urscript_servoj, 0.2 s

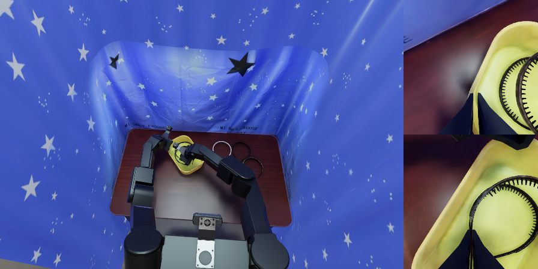R joints -67 -6 86 -40 -66 21 46, 557 152 69, 18 45 -87, 93 -36 0, 2. L joints 50 -16 -14 40 22 -32 -54, 662 245 63, 50 -29 -82, -47 -88 2, 5. Camera -105 24 1283, 57 2 -82, 7 -100 3
servoj([-1.1778, -0.1014, 1.5076, -0.6895, -1.1468, 0.3666, 0.8083]) # right
rq_move(249) # right
servoj([0.8782, -0.2864, -0.2525, 0.6956, 0.3885, -0.5551, -0.9473]) # left
rq_move(242) # left

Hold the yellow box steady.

servoj([-1.1635, -0.1189, 1.5213, -0.6467, -1.1334, 0.3895, 0.7816]) # right
rq_move(255) # right
rq_move(253) # left
